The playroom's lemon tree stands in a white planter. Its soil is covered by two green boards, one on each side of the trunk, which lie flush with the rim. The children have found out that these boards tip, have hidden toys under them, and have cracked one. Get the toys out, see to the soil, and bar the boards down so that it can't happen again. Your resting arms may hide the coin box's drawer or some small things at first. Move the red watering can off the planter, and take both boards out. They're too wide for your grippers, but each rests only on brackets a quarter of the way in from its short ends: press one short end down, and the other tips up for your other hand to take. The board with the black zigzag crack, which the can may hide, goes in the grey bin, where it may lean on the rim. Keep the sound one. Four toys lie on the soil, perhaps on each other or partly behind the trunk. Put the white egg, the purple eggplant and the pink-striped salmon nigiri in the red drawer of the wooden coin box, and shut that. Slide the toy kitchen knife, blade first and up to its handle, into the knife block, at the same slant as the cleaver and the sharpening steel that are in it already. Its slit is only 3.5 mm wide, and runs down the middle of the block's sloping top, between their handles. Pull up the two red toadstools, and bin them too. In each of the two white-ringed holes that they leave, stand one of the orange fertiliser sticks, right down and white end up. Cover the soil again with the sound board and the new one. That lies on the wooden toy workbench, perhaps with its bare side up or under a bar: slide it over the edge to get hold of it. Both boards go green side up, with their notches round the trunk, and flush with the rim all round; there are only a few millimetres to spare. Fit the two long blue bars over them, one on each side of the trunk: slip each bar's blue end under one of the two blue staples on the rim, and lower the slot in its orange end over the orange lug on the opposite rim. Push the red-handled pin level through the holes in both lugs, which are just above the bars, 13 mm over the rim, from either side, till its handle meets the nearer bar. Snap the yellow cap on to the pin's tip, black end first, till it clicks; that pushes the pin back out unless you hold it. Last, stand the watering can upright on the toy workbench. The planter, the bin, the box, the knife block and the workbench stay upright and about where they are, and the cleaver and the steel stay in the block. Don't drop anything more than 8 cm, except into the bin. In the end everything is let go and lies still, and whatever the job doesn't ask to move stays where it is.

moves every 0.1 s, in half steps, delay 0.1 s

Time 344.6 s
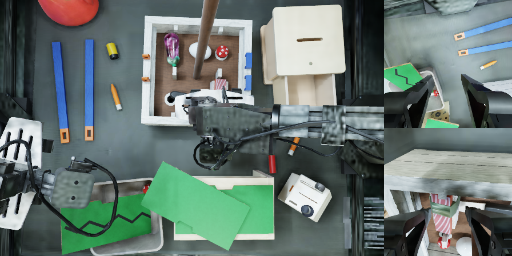C588 R517657271516595526599485495048 L437625237501600499516501599042

R511528493
R511528493
R511522496
R508516497
R508516497
R507518498
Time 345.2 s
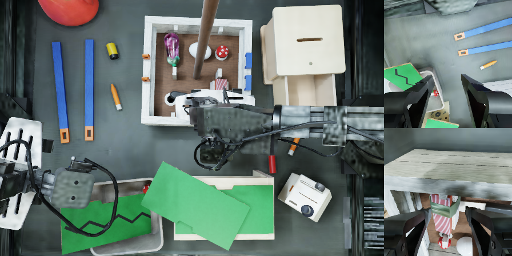C588 R518657271516595527599485495048 L437625237501600499516501599042

R504518495
R503514497
R501506498
R501504498
R501504498
R501504498
R501504498
R501504498
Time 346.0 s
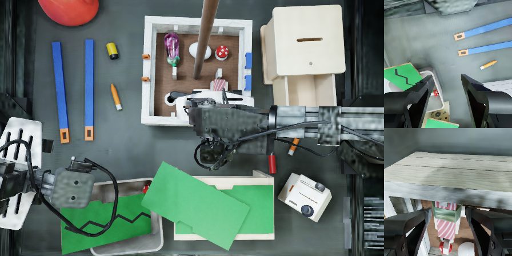C588 R518659271518595526598483494048 L437625237501600499516501599042

R503504500
R503504500
R503504500
hold
R498500499502500501460
R495496496502500501460
